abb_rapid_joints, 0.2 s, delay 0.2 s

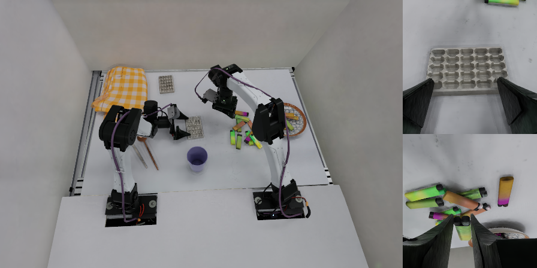R joints 27 135 127 -85 2 -40, 386 -136 83, -4 -5 -100, 93 -38 -2, 22. L joints -12 122 49 43 70 28, 364 74 27, 11 -98 -18, -99 -11 0, 90. Camera -153 38 917, 47 -3 -88, -4 -100 2
T_ROB_R: MoveAbsJ [27.5,135.4,127.4,-84.9,2.3,-40.1], vmax, fine, tool0;
T_ROB_R: g_MoveTo 21.6;
T_ROB_L: MoveAbsJ [-12.0,121.5,48.9,43.2,69.5,28.4], vmax, fine, tool0;
T_ROB_L: g_MoveTo 89.9;

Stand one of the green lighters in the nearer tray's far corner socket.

T_ROB_R: MoveAbsJ [27.5,135.7,129.6,-88.1,1.8,-40.6], vmax, fine, tool0;
T_ROB_R: g_MoveTo 8.8;
T_ROB_L: MoveAbsJ [-12.2,122.1,48.4,42.0,68.6,29.1], vmax, fine, tool0;
T_ROB_L: g_MoveTo 89.6;
